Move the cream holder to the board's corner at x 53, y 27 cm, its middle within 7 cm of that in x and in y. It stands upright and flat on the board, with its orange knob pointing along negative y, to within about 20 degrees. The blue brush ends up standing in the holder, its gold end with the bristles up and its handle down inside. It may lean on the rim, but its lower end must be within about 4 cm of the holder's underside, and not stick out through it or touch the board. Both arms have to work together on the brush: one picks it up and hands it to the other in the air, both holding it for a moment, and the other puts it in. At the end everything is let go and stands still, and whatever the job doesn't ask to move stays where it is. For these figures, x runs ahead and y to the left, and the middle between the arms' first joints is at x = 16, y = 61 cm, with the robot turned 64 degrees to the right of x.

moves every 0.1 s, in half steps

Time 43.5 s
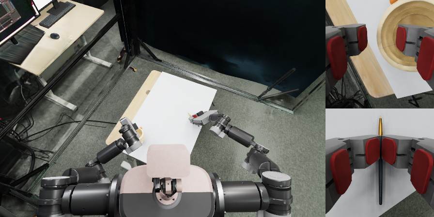C558 R562824433470582549586501551009e624729333 L455809400496590544550540423052e423744316

R485486490 L503480495
R485486490 L500468494e515496500
R488490493 L503446489e520490505
R493494496502500499500 L504428484
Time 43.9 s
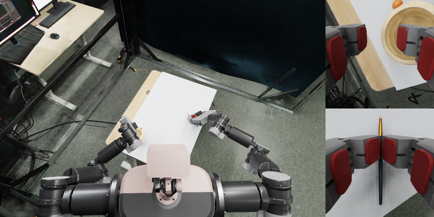C558 R559821432470582549586501551009e624729332 L455800398496590544550540423052e425742317

R495496497 L504444491
R495496495 L503464497
R497498497 L501484498
L502496499
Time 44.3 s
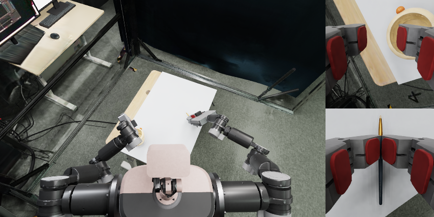C558 R558821431470582549586500551009e624730332 L456793397496589545550541424052e427740319

hold
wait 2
R490494494504498501500 L504498499501504498500
R482488488509494502500 L508496500501510498500
R463480473516488504500 L516490500501524496500
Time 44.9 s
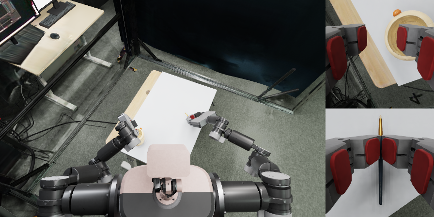C558 R556819429468579553584498554009e626733328 L458792397501589545545540420052e426741319

R448470463522484506500 L523484502502534491500
R431460453529480507500 L530480502501540489500
R429458447531478506500e513562420 L532478502501546489500
R420456437532474510500e507560413 L532474504503550487500
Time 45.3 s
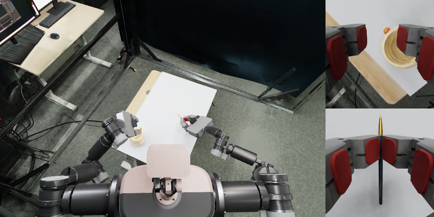C558 R541810420455564563575489565009e631744314 L466788397523588541519538409052e417740321

R418456438534474509500 L534476503503550487500
R418456438536476509500 L533474505503548489496
R424454442535476507500 L535474501503548489500e445468528
R421458439531476508500e484528436 L532474504503548487500e446458531
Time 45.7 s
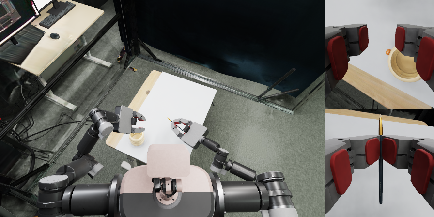C558 R523798407439542567562474574009e629754296 L475783397546584530486540409048e407735326

R422456443532476510500e470526436 L529476507503550487500
R429464447531478506500 L529476507501544489500
R436464456527482507500 L528476505502540491500
R446470463522484506500 L523478508502534491500
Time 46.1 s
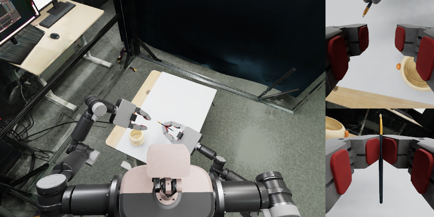C558 R507789397426523563552460576009e620759284 L481779397560579512460543419047e402724333

R459476472518488505500 L518484505500526492500
R472484481511492503500 L513488503501516496500
R483490490507496502500 L507492502501508498500
R493496496e475502486 L504496501
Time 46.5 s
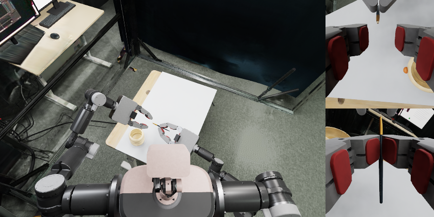C558 R502786393422517560548454575009e615760281 L483777398563577506452545424047e403716337

Re485500492
R503502503
hold
hold
L512504499
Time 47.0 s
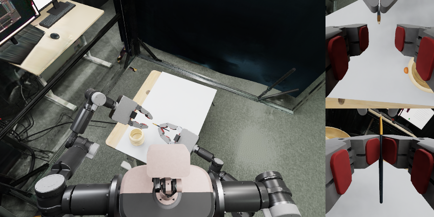C558 R502786393422516560548454575009e613760280 L484776398564577506453545424047e404716337

L524510497
L536518494498502501494
L542524493498502501494
L533524493
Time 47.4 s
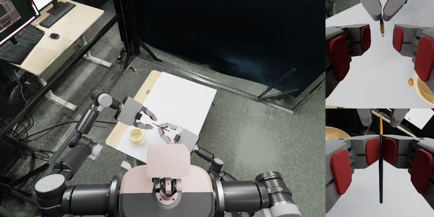C558 R502786393422516560548454575009e613760280 L490779397564577505452545424041e407717337

L529522494
L517516495500500500495
L510510497
L504504499
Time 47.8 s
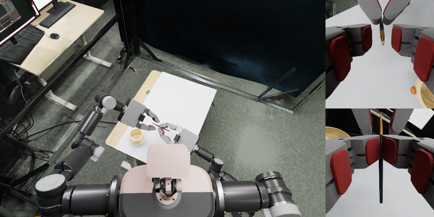C558 R502786393422516560548454575009e613760280 L495783396564577505452545425036e410718336

hold
hold
hold
hold
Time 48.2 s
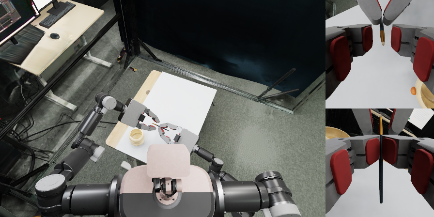C558 R502786393422516560548454575009e613760280 L495783396564576505452545424035e410719336

hold
hold
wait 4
L502502499
L501502498
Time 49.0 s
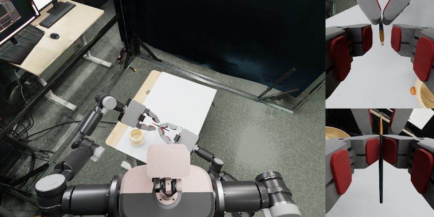C558 R502786393422516560548454575009e613760280 L495783396564577505452545424035e410719336

L501502498501500502481
L502502499500500500481
hold
L502502499
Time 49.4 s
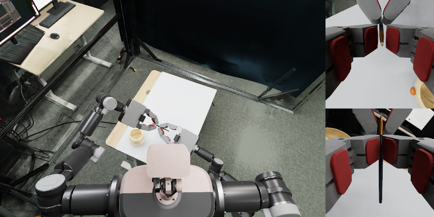C558 R501786393422516560548454575009e613760280 L495783396564577505452545424016e410719336

hold
hold
hold
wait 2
R502500499500500500515
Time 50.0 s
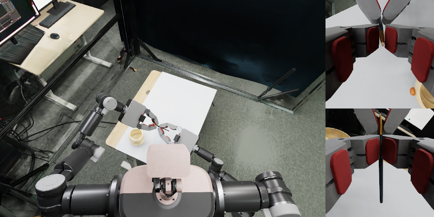C558 R501786393422516560548454575009e613760280 L495783396564577505452545424015e410719336

R501500498500500500515
R499500498500500500512 L500498500
R500500500500500500508
R507498496
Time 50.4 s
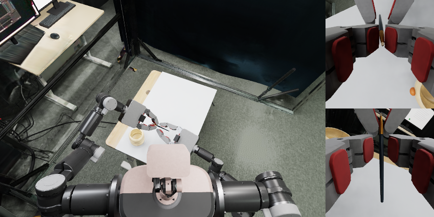C558 R501786392422516560548454575026e613760279 L495783396564577505452545424015e410719336

R514496490500500500507 L498500501
R525496478500500500508e507498471 L488492501
R538494471e514498461 L480484501501500502500
R560498469 L451480501502500514500
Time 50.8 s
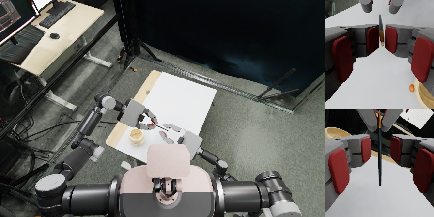C558 R509784388422516560548454575036e617759273 L492781396562578505451544425015e409717336

R573496465500500500505 L425478498503502526500
R581500469499500498506 L406474497503504534500
R586502474 L389474498504504538500
R576504481 L392480499504504536500
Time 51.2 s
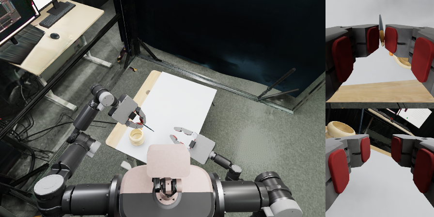C558 R526784382422516560548454575039e627756265 L472776394541591505439532427015e407709340

R562504483e515488471 L396486500503504534500
R550502486e506492476 L413490499504504528500
R541504491 L433494498504502522500
R525502493 L456496500502502514500
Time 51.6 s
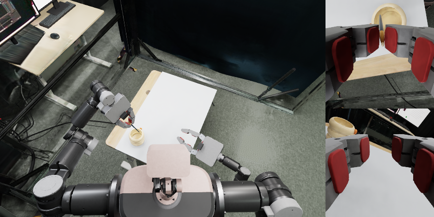C558 R535784380422517560548454575040e630754260 L454775394522597506432520429015e405703341

R515502496 L473498501500502508500
R508500498 L487498499
hold
hold
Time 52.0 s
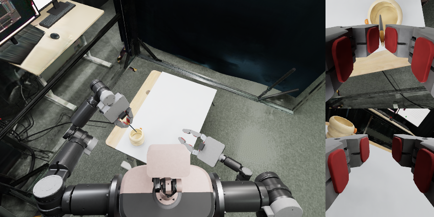C558 R537784379422517560548454575041e631753260 L452775394520598506431519430015e405702341

hold
hold
hold
hold
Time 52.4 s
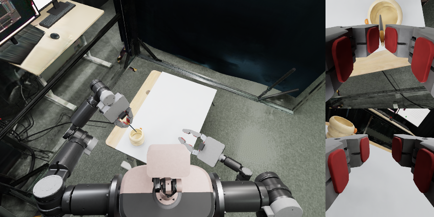C558 R537784379422517560548454575042e631753260 L452775394520598506431519430015e405702341

hold
hold
hold
hold
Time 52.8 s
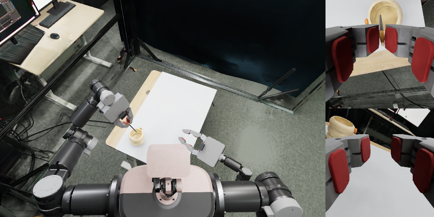C558 R537784379422517560548454575040e631753260 L452775394520598506431519430015e405702341

hold
hold
hold
L500514500
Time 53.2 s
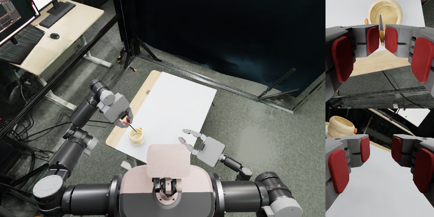C558 R537784379422517560548454575039e631753260 L452775394520598506431518430015e405703341

L502530499
L504560499
L506580500
L505580496
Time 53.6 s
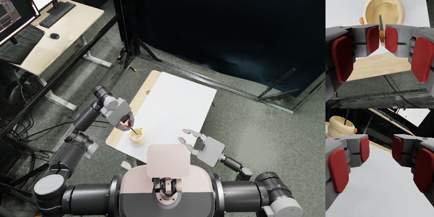C558 R537784379422517560548454575042e631753260 L453788394520598506431518430015e405710339

L503572497
L501560498
L499546498
L499530498
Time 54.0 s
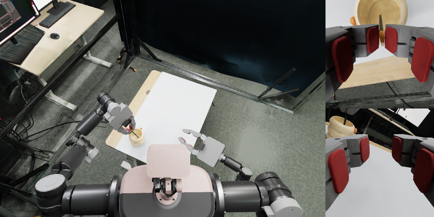C558 R537784379422517560548454575042e631753260 L453799394520598506431518430015e405716337

L499518498
L500510500
L500502500
hold
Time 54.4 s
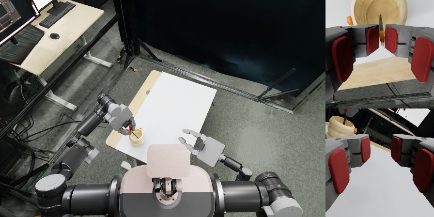C558 R537784379422517560548454575039e631753260 L453801394520598506431518430015e405717337

hold
hold
hold
hold
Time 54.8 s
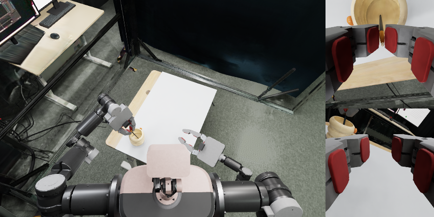C558 R537784379422517560548454575040e631753260 L453801394520598506431518430015e405717337

hold
L500500500500498500516
L499500498500498500516
L499500498500500500509
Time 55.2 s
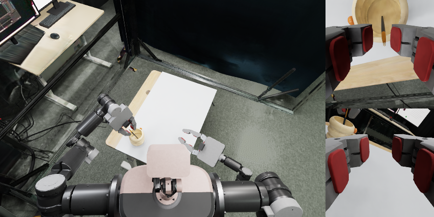C558 R537784379422517560548454575042e631753260 L453801394520598506432519429031e405717337

hold
L498498501
L498494501
L498484499
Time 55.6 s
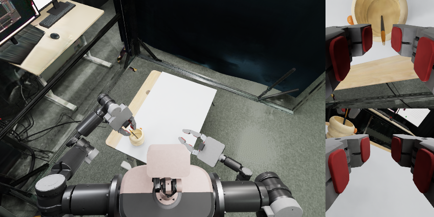C558 R537784379422517560548454575041e631753260 L453801394519598507432518429034e404716337

L495474497
L491448496500500500507
L486426496500500500507
L487426497502500499505
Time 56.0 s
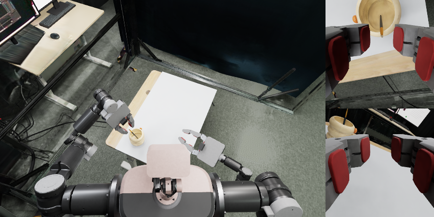C558 R537784379422517560548454575039e631753260 L450789393519598507431518430042e403712339

L487434497
L491454498
L496474501
L498488501
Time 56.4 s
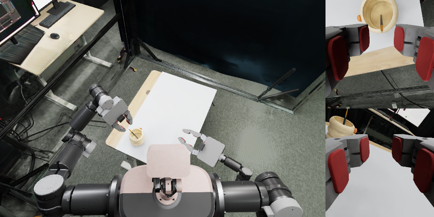C558 R537784379422517560548454575041e631753260 L449780393519598507431518430044e402708340

L498496501
hold
hold
hold
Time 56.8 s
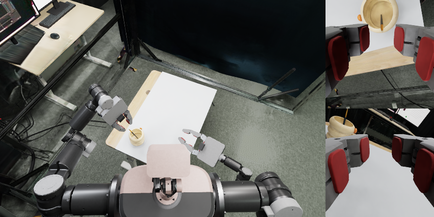C558 R537784379422517560548454575042e631753260 L449780393519598507431519430043e402708340

hold
hold
hold
hold
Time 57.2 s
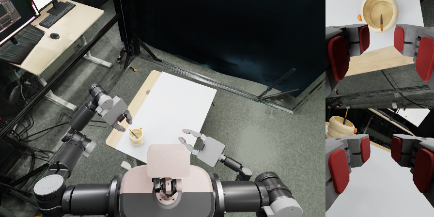C558 R537784379422517560548454575040e631753260 L448780393519598507431519430043e402708340

hold
hold
hold
hold
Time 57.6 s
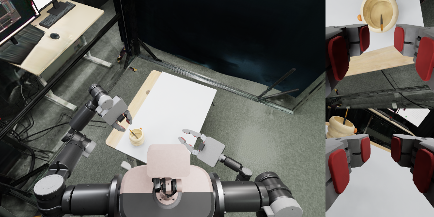C558 R537784379422517560548454575039e631753260 L448780393519598507431519430043e402708340

hold
hold
hold
hold
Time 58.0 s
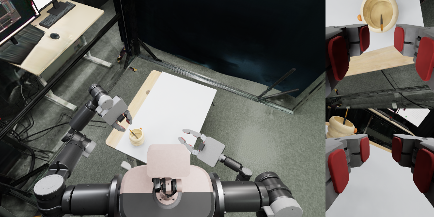C558 R537784379422517560548454575040e631753260 L448780393519598507431519430043e402708340

hold
hold
hold
hold
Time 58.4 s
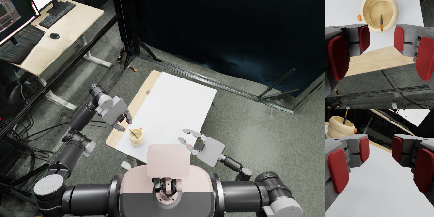C558 R537784379422517560548454575042e631753260 L448780393519598507431519430043e402708340

hold
hold
hold
hold
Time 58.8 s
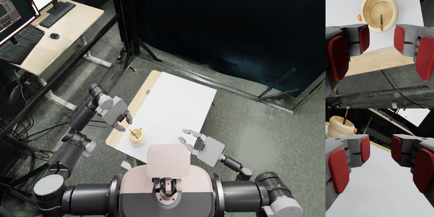C558 R537784379422517560548454575041e631753260 L448780393519598507431519430043e402708340

hold
hold
hold
hold
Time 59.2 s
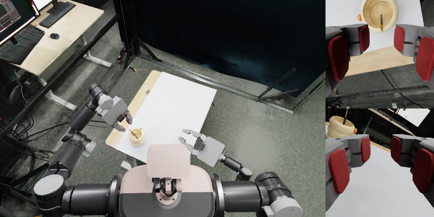C558 R537784379422517560548454575039e631753260 L448780393519598507431519430043e402708340

hold
hold
hold
hold
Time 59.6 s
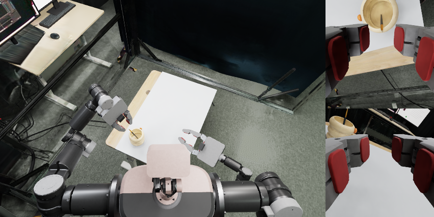C558 R537784379422517560548454575040e631753260 L448780393519598507431519430044e402708340

hold
hold
hold
hold
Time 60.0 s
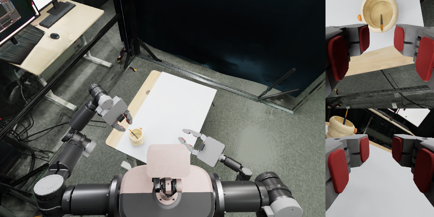C558 R537784379422517560548454575042e631753260 L448780393519598507431519430044e402708340

hold
hold
hold
hold
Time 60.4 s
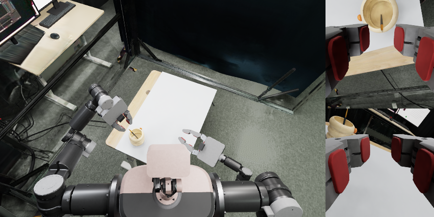C558 R537784379422517560548454575040e631753260 L448780393519598507431519430044e402708340

hold
hold
hold
hold
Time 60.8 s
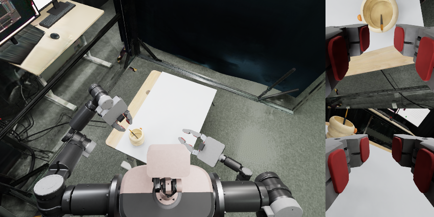C558 R537784379422517560548454575042e631753260 L448780393519598507431519430044e402708340

done
